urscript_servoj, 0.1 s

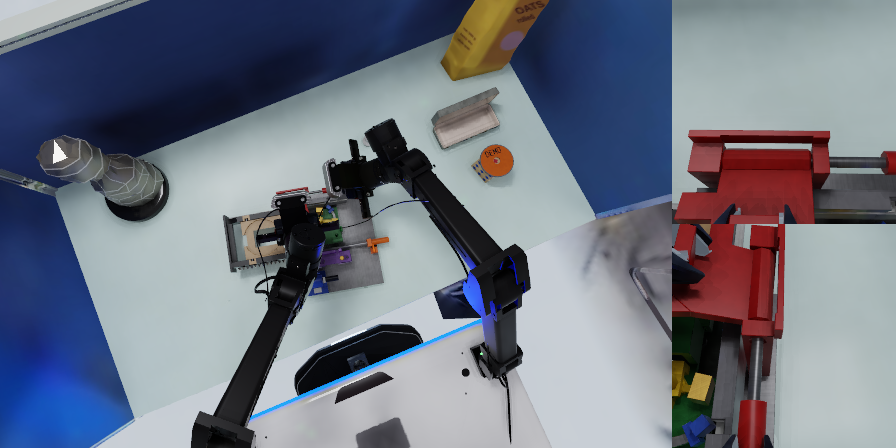R joints 9 128 104 -43 -43 -61, 488 -110 91, 18 71 -68, 98 -21 4, 11. L joints -40 119 88 -10 -22 -19, 470 -14 107, 76 -17 -62, -21 -98 0, 20. Camera 284 -35 968, 14 -6 -99, -37 -93 0
servoj([0.1574, 2.2381, 1.8229, -0.7484, -0.7541, -1.0701]) # right
rq_move(222) # right
servoj([-0.6901, 2.0789, 1.5393, -0.1721, -0.3896, -0.3281]) # left
rq_move(197) # left

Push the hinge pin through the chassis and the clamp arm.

servoj([0.1567, 2.2383, 1.8239, -0.7510, -0.7543, -1.0701]) # right
rq_move(255) # right
servoj([-0.6901, 2.0789, 1.5393, -0.1732, -0.3886, -0.3288]) # left
rq_move(154) # left
